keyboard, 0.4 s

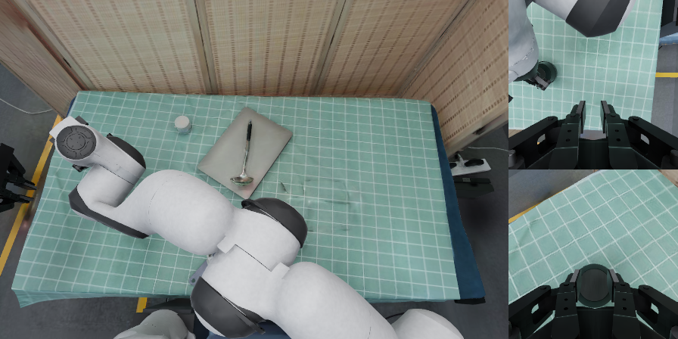R -469 763 347, -39 87 31, 63 0 78, 32. L -485 562 167, 3 100 4, -3 4 -100, 19. Camera 885, 1 93 36, 100 -1 0

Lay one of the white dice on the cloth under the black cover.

R> d1 f18 z53
